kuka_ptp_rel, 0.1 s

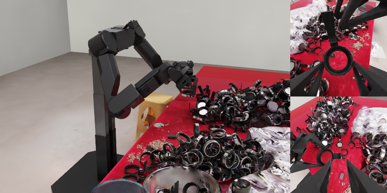R joints -31 26 20 -110 -50 0 78, 583 -124 299, 54 54 -65, 63 -77 -12, 39. L joints 37 -16 -42 98 46 -17 -65, 556 -43 239, 31 -70 -64, -91 -41 0, 72. Torso joints 60. Base. Camera 950 -1727 835, -34 88 -34, 93 36 0

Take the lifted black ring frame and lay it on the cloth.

R: PTP_REL {A1 -0.43, A2 0.16, A3 -0.47, A4 -1.30, A5 -0.96, A6 -0.47, A7 1.30}
R: GRIP(60.0)
L: GRIP(31.0)
